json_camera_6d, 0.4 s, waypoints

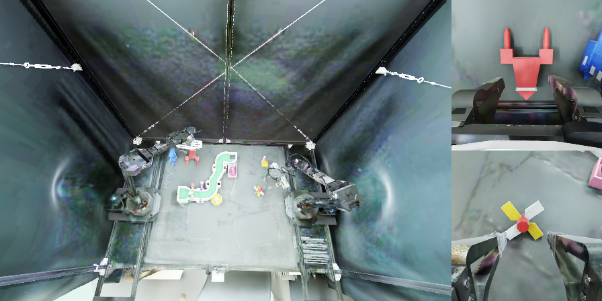R 244 195 1180, -66 56 50, -40 -82 40, 42. L -219 5 1278, -2 39 92, -100 -3 0, 63. Camera 1226, 2 -45 -90
{"right": {"position": [0.244, 0.195, 1.180], "rotation": [-0.636, -0.070, -0.768, -0.398, -0.824, 0.404], "gripper": 0.042}, "left": {"position": [-0.219, 0.005, 1.278], "rotation": [-0.023, 0.920, -0.392, -1.000, -0.027, -0.005], "gripper": 0.063}}

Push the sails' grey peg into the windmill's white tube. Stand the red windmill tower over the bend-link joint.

{"right": {"position": [0.240, 0.215, 1.196], "rotation": [-0.617, -0.064, -0.785, -0.409, -0.825, 0.389], "gripper": 0.044}, "left": {"position": [-0.218, 0.001, 1.276], "rotation": [-0.023, 0.923, -0.384, -1.000, -0.025, -0.001], "gripper": 0.064}}
